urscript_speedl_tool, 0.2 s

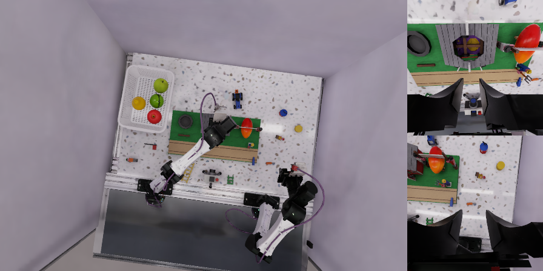R 383 1187 -118, 3 67 74, 100 -2 -2, 49. L 57 1263 65, 7 95 31, 99 -3 -11, 35. Camera 1429, -1 100 4, 100 1 0

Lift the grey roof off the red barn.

speedl(in_tool([-0.001, -0.003, 0.000, 0.00, -0.03, 0.00]), a=5) # right
rq_move(113) # right
speedl(in_tool([0.000, 0.000, 0.000, -0.03, 0.00, 0.00]), a=5) # left
rq_move(151) # left
